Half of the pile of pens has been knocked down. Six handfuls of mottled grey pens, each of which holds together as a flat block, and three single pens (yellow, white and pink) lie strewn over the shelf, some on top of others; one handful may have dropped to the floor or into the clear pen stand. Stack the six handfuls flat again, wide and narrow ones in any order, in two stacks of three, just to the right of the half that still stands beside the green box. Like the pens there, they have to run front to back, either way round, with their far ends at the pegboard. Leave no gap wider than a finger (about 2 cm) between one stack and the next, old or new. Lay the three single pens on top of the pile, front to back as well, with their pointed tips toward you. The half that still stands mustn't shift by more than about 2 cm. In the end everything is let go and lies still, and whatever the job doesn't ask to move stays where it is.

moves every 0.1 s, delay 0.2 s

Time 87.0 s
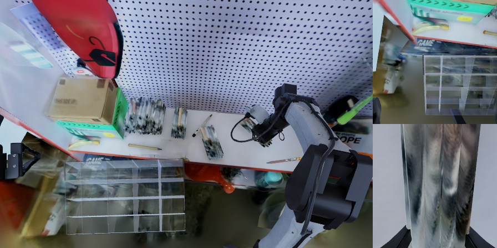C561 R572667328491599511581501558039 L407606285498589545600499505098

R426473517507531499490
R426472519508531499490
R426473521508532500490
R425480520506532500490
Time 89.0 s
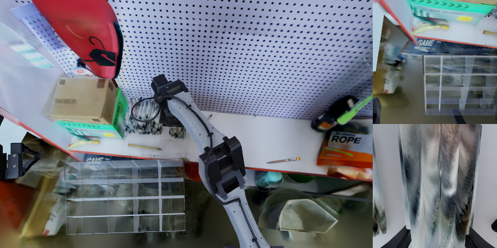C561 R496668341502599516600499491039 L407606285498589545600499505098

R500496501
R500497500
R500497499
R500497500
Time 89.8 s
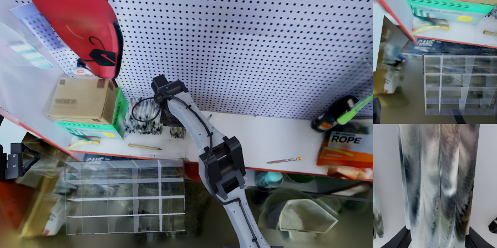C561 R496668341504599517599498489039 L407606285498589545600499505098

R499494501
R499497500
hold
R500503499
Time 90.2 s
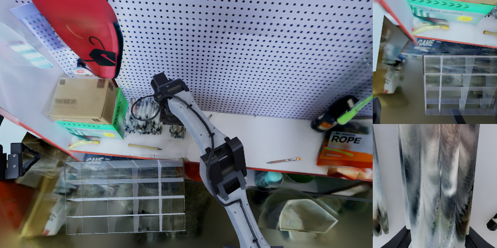C561 R496665342503598519599499489039 L407606285498589545600499505098

R500503499
R500507499
R500510499
R500512499
R499509501
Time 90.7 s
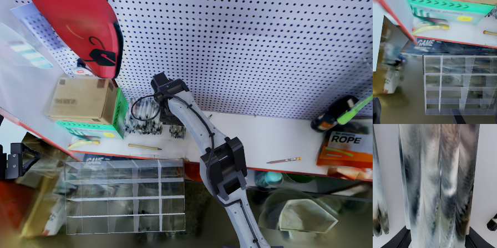C561 R496666342503598518599499489039 L407606285498589545600499505098

R498506502
R498503503
R498501502501499501521
R498501502501499500521
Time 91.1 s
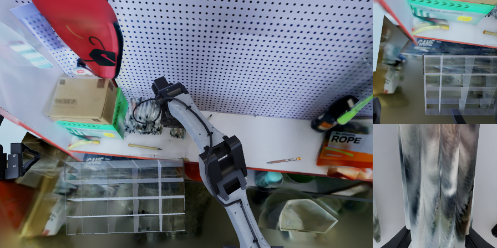C561 R497670341504598517599498489039 L407606285498589545600499505098

R499501501500499500520
hold
hold
hold
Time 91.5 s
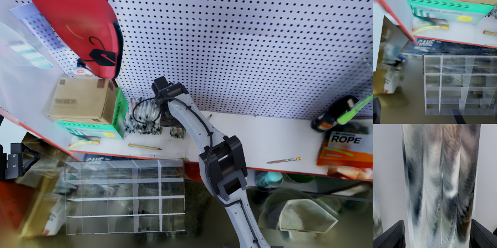C561 R496670342503598518599499489059 L407606285498589545600499505098

hold
R499487497504500499500
R498472495509500499500
R499457490514499498500
R497445490519499498500
R504456489519497499500
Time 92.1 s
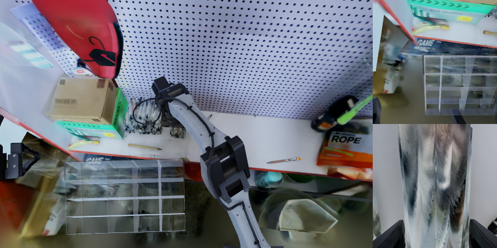C561 R497667340504598521599498490059 L407606285498589545600499505098

R514475488516496499500
R527497486511494499500
R531506486510492499500
R536508486510490500500
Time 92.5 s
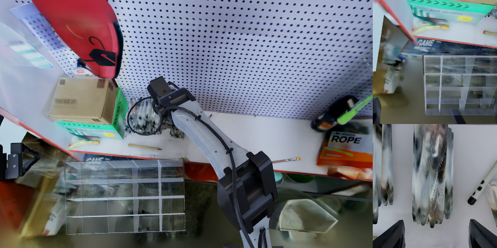C561 R499652333503593536600499494059 L407606285498589545600499505098

R538504486512488501500
R540501483513486503508
R541501480513484504508
R540503479513483504510
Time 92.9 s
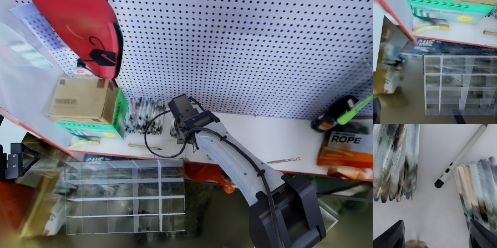C561 R514655323502591541600497502061 L407606285498589545600499505098

R539505480513482504506
R525512491511483503517
R514518501509485503515
R500515509506488502508
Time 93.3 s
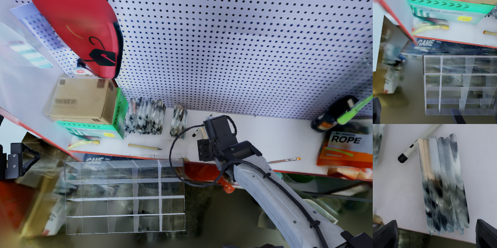C561 R531657312495587549599498513075 L407606285498589545600499505098

R495510508504491502500
R493505508503494502500
R495507505501497502500
R497508503
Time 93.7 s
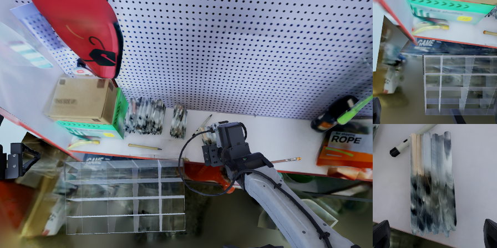C561 R534659313490584553597498522086 L407606285498589545600499505098

R497509502
R498509501
R499508499
R500505499
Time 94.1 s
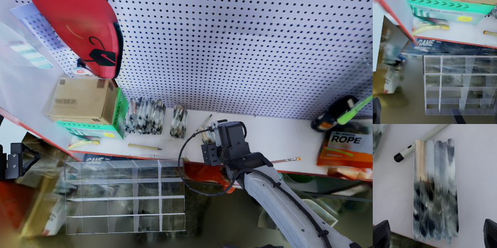C561 R533659314488583554597499524086 L407606285498589545600499505098

hold
hold
hold
hold
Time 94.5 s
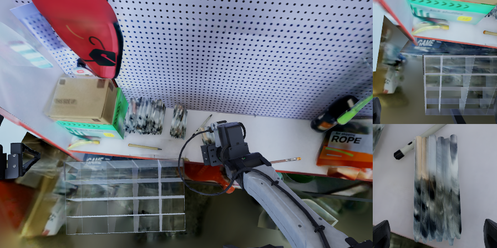C561 R533661314487583554597499524086 L407606285498589545600499505098

R499510505
R498519512
R496527517
R496529521501501500500
R495525522503501501500
